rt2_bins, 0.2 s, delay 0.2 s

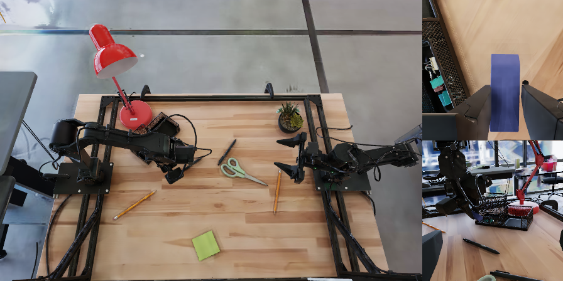R 30 -220 192, 24 97 1, 97 -24 -7, 80. L 53 183 74, 28 8 -96, -82 -51 -28, 19. Camera -305 23 1026, 42 -2 -91, -2 -100 1

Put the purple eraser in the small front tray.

0 128 128 128 128 128 128 0 142 143 121 133 129 138 255
